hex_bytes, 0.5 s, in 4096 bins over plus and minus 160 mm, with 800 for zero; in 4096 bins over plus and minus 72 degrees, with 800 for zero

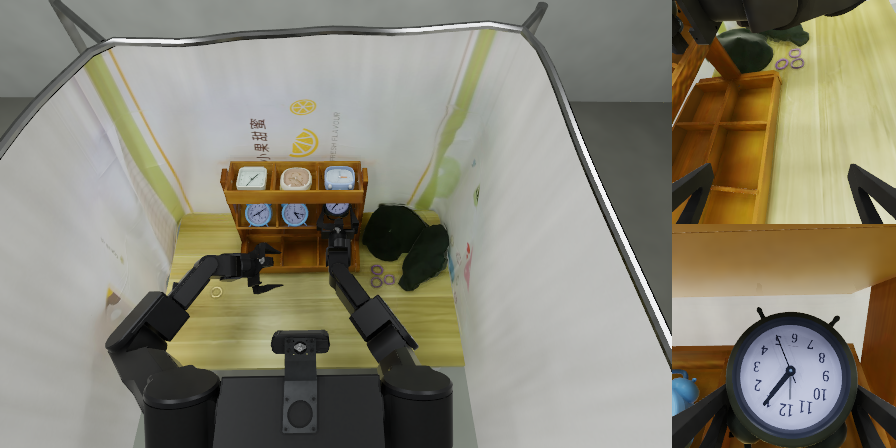R 31 1089 716, -2 -16 99, 100 1 2, 84. L -150 1155 536, 79 56 24, 11 26 -96, 99. Camera 1355, 2 85 52, 100 -3 0

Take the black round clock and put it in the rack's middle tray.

7378118067FD71580090E800800800800800800000
